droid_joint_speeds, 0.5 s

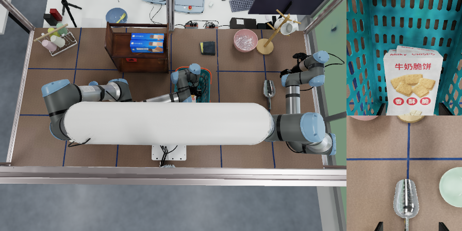R joints 96 -95 96 -95 141 -8, 445 -833 237, 2 13 -99, 0 -99 -13, 87. L joints -24 -164 -59 -84 -127 -69, 316 -160 104, -38 1 -93, -2 -100 -1, 87. Camera -152 -17 1611, 22 -1 -98, 0 -100 1

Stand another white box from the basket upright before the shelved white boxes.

[0.00, 0.00, 0.00, 0.00, 0.00, 0.00, 0.00, 0.00, 0.00, 0.02, -0.02, 0.00, -0.01, 0.15]
